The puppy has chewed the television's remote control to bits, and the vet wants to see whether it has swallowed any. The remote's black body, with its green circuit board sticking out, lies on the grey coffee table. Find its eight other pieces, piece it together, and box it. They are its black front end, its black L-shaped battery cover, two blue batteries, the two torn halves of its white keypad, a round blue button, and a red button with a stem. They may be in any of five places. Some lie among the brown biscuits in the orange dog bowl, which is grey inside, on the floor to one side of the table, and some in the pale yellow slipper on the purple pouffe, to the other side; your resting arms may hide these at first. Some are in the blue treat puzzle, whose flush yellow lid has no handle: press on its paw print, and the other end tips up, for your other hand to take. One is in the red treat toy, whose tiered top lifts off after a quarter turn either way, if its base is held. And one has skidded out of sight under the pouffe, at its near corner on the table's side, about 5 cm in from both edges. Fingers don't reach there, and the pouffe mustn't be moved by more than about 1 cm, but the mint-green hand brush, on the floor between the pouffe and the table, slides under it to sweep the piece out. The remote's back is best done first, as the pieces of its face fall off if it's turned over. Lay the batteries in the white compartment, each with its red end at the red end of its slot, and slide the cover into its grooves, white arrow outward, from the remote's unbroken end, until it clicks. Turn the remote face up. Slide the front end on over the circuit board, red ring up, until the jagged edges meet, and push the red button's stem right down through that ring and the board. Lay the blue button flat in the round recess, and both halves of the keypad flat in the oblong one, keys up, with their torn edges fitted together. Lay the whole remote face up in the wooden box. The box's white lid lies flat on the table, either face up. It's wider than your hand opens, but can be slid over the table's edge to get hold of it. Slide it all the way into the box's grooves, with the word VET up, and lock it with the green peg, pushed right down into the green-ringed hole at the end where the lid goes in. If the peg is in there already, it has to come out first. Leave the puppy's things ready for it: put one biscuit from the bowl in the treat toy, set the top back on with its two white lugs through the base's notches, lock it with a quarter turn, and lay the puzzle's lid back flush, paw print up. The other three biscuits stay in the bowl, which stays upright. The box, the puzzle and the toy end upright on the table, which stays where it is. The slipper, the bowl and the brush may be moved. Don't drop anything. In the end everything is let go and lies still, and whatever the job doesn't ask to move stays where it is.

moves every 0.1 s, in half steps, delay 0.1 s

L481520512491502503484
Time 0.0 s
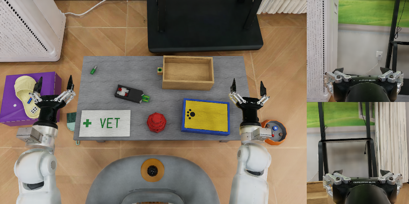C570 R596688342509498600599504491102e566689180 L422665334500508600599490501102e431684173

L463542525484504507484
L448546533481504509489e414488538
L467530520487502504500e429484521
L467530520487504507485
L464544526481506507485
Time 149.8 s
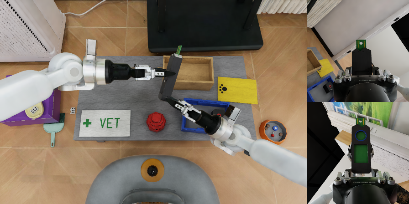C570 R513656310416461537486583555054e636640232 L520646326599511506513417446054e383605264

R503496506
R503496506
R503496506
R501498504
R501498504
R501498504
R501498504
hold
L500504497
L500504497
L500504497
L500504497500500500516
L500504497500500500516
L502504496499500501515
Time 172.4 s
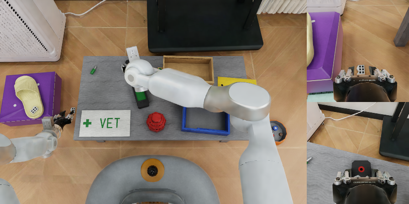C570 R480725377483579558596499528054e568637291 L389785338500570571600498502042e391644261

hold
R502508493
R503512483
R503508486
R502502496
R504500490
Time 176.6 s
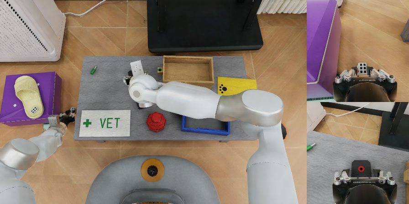C570 R484726364483580558596499528065e577641288 L388799344499570571600498503027e403661258

hold
hold
hold
hold
hold
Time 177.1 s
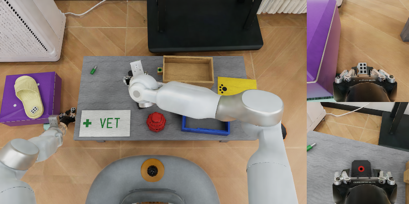C570 R484726364483580558596499528065e578641288 L389799344499570572600498503027e402660258

R503466492 L504464499503504503490
R505430482503500500500 L510426499506508503490
R499410490511502500477 L524402505514514503490
R497414494516504502477 L541400502518520505490
R512442492514506503479e526508489 L544416494517520503490e448444480
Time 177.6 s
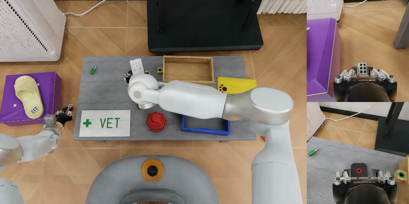C570 R486714361486577562597497526053e582638288 L391784344502564576600502495027e393648259

R528462492514506503492e534516481 L533424497515516505490e451458469
R531482487511506503500 L524432502516510502490
R546486484513506505500 L530434505514512500490
R560490482514508503500 L523436503514512503490
R573498478513510502500 L520436500513512505490e467472465
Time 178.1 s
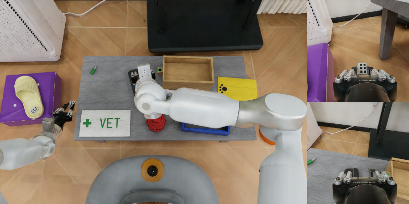C570 R495705360488568573598497519040e591639284 L399766343512554583598508481027e384638255

R543500481508504503500 L517458500508508503490e470486460
R546502481508504503500e542516468 L511454503510504502490
R558500480511508503500e548520460 L523446501511510503490
R571506476511510503500 L521434502514512503490
R544504483508506503500 L514454503510508502490e477490461
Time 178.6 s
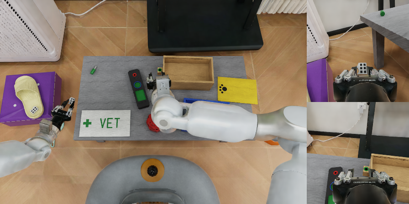C570 R510704356492559580599498511040e603642276 L403753343518547587595514473027e377632248

R547506483507504502500 L516454502510510502490e474492453
R560500482511506503500 L518438502513512502490
R570504480511508503500 L521432502514512503490
R566506476511508503500 L524428505515512505490
R567504478511508503500e544514444 L525428501515512505490e480484456
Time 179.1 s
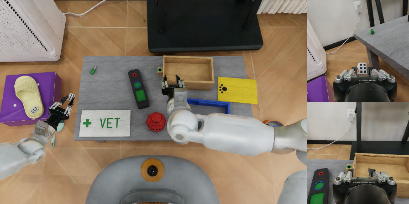C570 R525704352496550587600500505040e614642267 L408739342526538589591521464027e372627240

R567508478508508503500e541514444 L523430501514512503490e480488450
R568506479510508504500 L523432501514512503490
R568502479510508504500 L530430502514514503490
R567506478508508503500 L528430504514514503490
R566504479506508503500 L531434504513514505490
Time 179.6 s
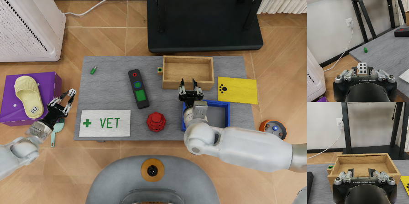C570 R543704348501541591600504497040e624642254 L415723341536529589585530456027e368623231

R568506479506508503500 L538440502510514504490e491488470
R566502482506506503500e532492447 L540446501508512503490e491492470
R567506480504506504500e532490444 L541454500506512503490
R571500482504508504500 L550464497503512506490
R568500482503508503500 L550464500504512504490
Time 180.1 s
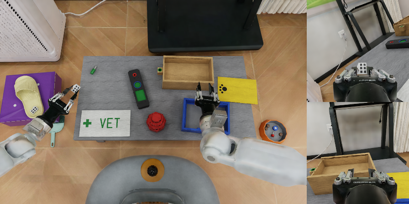C570 R560704343506536593599508491040e632639243 L424711341545526586577537448027e366619226

R567500483504506504500 L555470500500512503490
R568500482504506504500 L557480499497510506490
R570502480500506503500 L559478499498510504490
R567504480498506504500 L564484497496510504490
R571500482501506504500e518474450 L569492497491510505490
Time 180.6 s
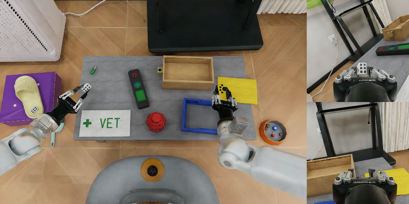C570 R577704339510534593598512485040e639631232 L437707340551530581570540441027e366618225

R568502482501506504500e517478451 L575490498493512504490
R574502482501508504500 L575490498491512503490e504514510
R574502482501508504500 L574492499490512504490e505514511
R573502483500508503500 L574492496489512503490
R571508485499508501500 L576492496486512502490
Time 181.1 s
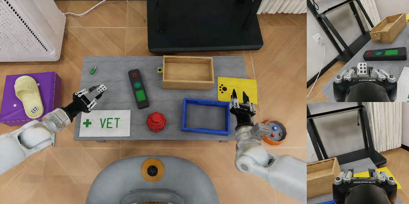C570 R595704335514534593596517480040e643624222 L454707338556540572562537431027e367619228

R571510485500508503500 L578490498484514504490
R565512485498506504500 L574488499489514503490
R560520484496506501500 L571490499487514504490
R561524486496508501500 L575496498482514504490
R560528484494508503500 L582488499483516502490
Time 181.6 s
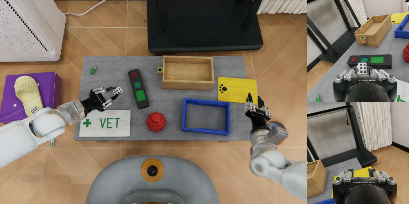C570 R610707331518536592594521473040e644617217 L471708336562553558552528419027e370621236

R563536485491508503500 L576494499482516504490e524522552
R561542486489508503500 L572502500477516505490e530524557
R551540487490508501500 L564502503480514502490
R547544488490508501500 L544508505486512502490
R546556487489508503500e499516496 L530516505486510502490
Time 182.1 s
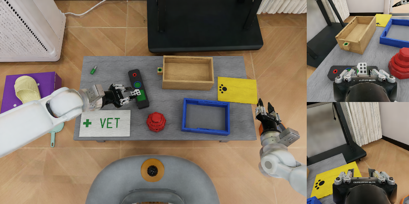C570 R624716328524543587591521465040e644616215 L489709334567564538539513409027e376625250

R544554488487508501500e499518496 L524518505486510502490
R543556487486508502500 L514532506486510502490
R541558491486508502500 L504546504484512501490
R541558491486508502500 L498550504484512501490
R540558492487508504500 L497528508492504500490
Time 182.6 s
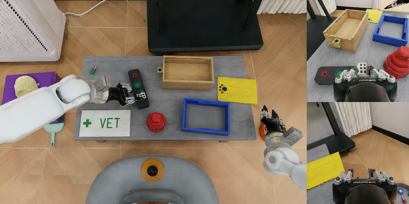C570 R635730324529554579588519455040e644619215 L494716333569569521529500404027e382627259

R544558491486510502500 L497508508
R543558493486508502500
R541556494489508503500
R544556494487510501500
R541556494486508502500
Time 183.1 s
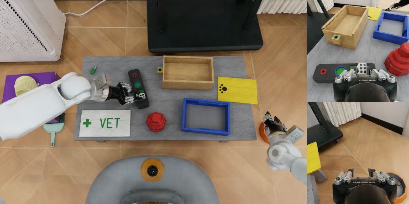C570 R645745321533565569583515446040e643625218 L493719334569570519528498404027e384628261

R543554495487508504500e491534503
R545554495489510503500e490538504
R544558488487510501500
R543558490486508502500
R545558493486510502500
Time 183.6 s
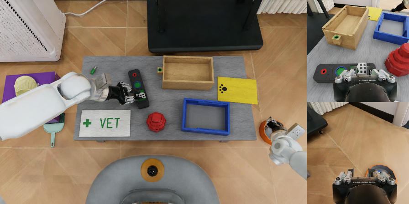C570 R655760318535574558578510439040e641633220 L493719335569570519528498404027e384628261

R545552495489510503500
R543554495487510504500
R547554494486510502500
R542548498489508503500
R528530501494504500500
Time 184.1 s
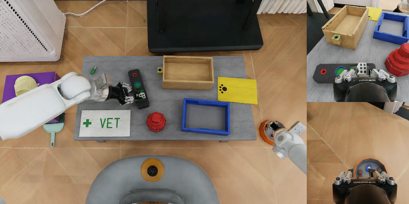C570 R665774315537581545573504432040e637641225 L493719335569570519528498404027e384628261

R524524499494504500500
R520528498493504501500
R520526498494504503500
R517522498496504501500
R514518498e487522504
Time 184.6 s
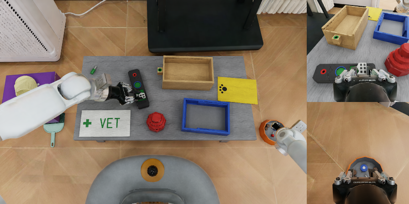C570 R671781315538584539570501429040e633647229 L493719335569570519528498404027e384628261

R508516500497502500500
R509514497496504501500
R509512497
R510510502499502501500
R506512500
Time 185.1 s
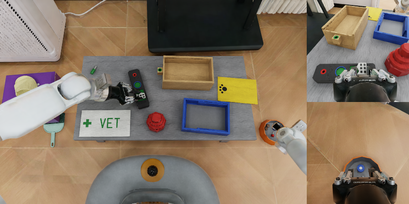C570 R673784314538585536569500427040e631650230 L493719335569570519528498404027e384628261

R504506502
hold
hold
R497502503
R497502503
hold
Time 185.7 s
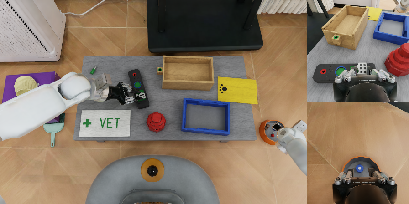C570 R674785314538586535568500427040e630651231 L493719335569570519528498404027e384628261

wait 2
L501506501
L501512501
L500512500
L497514500
L499514501
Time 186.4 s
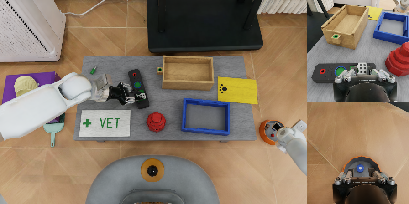C570 R674785314538586535568500427040e630651231 L494720335569569519528498404027e384628261

L497512500
L499508501
L499506501
L499506501
L497506500
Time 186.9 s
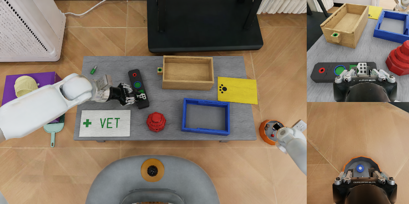C570 R674785314538586535568500427040e630651231 L494722335569569519528498404027e385629261

L497506500
L497506500
L497506500
L497506500
L497506500
hold
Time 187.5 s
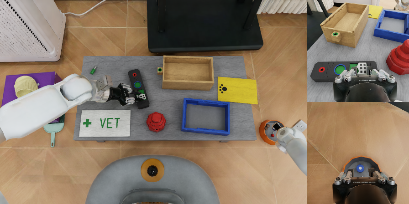C570 R674785314538586535568500427040e630652232 L493722335569569519528498404027e385629261

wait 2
R504516504 L500500500500500503514
R507530507 L500500500500500503509
R508534506 L500500500500500500507
R510524502 L501496499
R508518500
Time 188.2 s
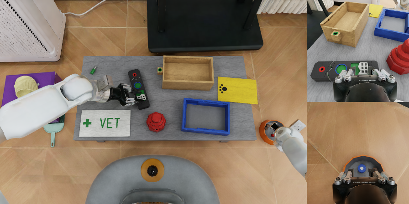C570 R674790316537586536569500427040e626656235 L493723335569570519528499404036e385629262

R508516500
R506516500
R507514499
R506514500
R506514500
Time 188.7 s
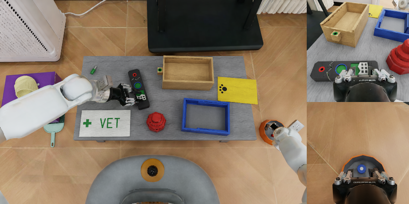C570 R675794316538586536568500427040e622660238 L493723335569570519528498404036e385629261

R506510500
R504504499499500499460
R504500499499500499460
R501500499497500500472
R500502497497500500475
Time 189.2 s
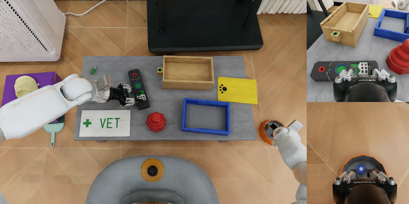C570 R676796317538586535568500427026e619662239 L493723335569570519528498404036e385629261

R501502499500500500475
R500502497500500500475
hold
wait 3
R497464500 L487474498
R494428500500498500490 L476448495500498500500
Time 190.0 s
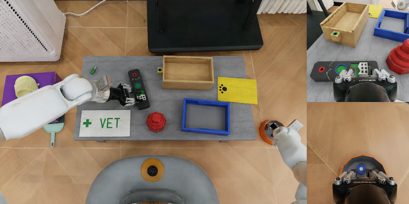C570 R676795316538586534568499427026e620661239 L493722334569570519528498404036e384629261

R481416512506490497490 L465454501499490501500
R457432516507482496490 L462476498496484501500
R446448513506480497490 L462490498496484501500
R453444509506480497490 L460496499496482501505
R456440509506480497490 L458500499496480501505
